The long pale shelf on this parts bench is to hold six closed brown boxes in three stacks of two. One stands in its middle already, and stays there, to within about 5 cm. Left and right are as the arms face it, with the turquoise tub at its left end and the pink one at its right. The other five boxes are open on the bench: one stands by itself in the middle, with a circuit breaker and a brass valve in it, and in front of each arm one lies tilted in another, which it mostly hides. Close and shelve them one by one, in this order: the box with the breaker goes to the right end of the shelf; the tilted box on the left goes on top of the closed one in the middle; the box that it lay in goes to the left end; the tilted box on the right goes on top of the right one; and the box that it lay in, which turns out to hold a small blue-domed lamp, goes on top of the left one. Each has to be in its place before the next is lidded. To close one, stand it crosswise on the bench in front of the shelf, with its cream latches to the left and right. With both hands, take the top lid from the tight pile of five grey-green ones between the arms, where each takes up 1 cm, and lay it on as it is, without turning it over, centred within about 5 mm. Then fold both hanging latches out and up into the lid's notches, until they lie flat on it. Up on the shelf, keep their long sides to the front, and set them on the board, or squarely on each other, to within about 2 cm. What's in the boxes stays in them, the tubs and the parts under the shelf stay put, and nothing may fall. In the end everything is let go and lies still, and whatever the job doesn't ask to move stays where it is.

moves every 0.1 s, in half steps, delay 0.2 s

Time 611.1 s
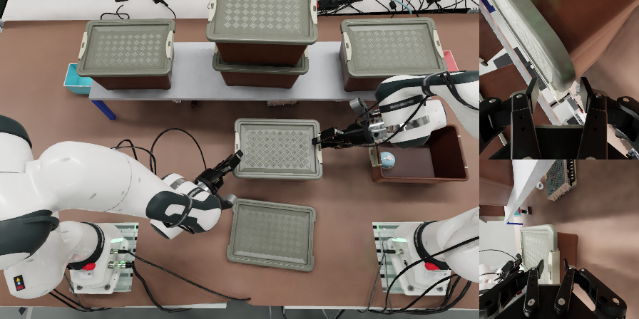C571 R557729341424565503565576498049e628588278 L491727333556537574444583502050e410594272

R502498496500500500460 L496500498502500502460
R502498496498500500467 L496500500502500502466
R500498496498500500473 L498500500502502500474
R500498496498500502473 L498498500502502500474
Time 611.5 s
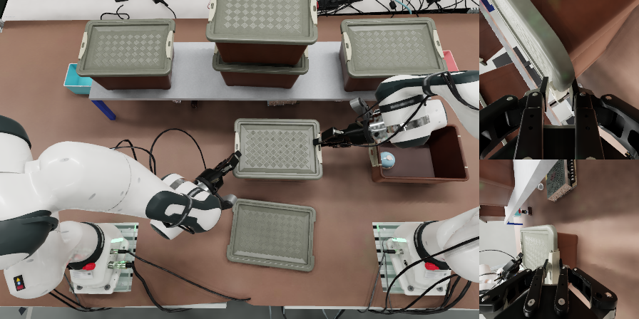C571 R557729341424565503565576498027e628588278 L491727333555537575444583501027e409594272

R500498496498500502473 L498498502502502500474
hold
hold
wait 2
R500492498500500498490 L500492502502500502490
